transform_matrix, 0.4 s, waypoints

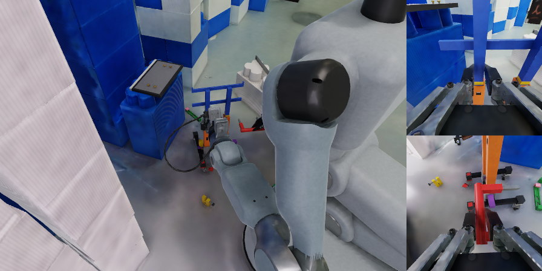R 276 -100 198, 35 64 -68, 84 -54 -7, 16. L 405 55 299, 84 -48 -26, -50 -86 -1, 16. Camera -143 566 1000, 50 -44 -75, -66 -75 0
right matrix: 0.415 0.838 0.355 0.276 0.544 -0.541 0.641 -0.100 0.729 -0.073 -0.680 0.198; gripper: 0.016
left matrix: 0.221 -0.503 0.835 0.405 -0.134 -0.864 -0.485 0.055 0.966 -0.005 -0.259 0.299; gripper: 0.016

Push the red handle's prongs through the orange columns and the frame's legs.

right matrix: 0.350 0.889 0.294 0.237 0.631 -0.456 0.628 -0.065 0.692 -0.035 -0.721 0.211; gripper: 0.000
left matrix: 0.231 -0.506 0.831 0.405 -0.142 -0.863 -0.486 0.055 0.963 -0.006 -0.271 0.299; gripper: 0.000
